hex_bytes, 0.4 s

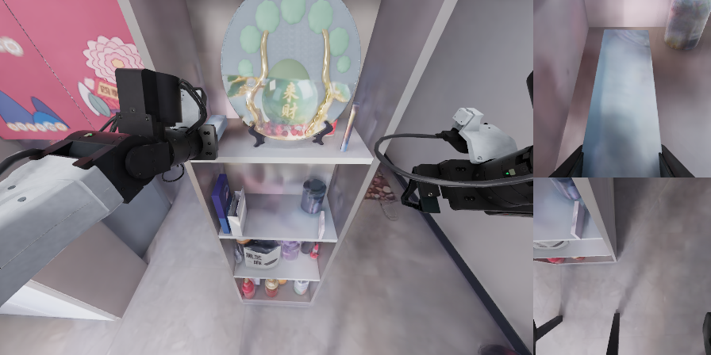R 282 244 207, 3 87 49, 100 1 -7, 98. L -149 221 383, 4 43 90, 100 0 -4, 39. Camera 630, -2 67 74, 100 3 0

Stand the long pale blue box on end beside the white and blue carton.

7A5580950A5461AB4A12D6C485E43F6E5932A2AFFF
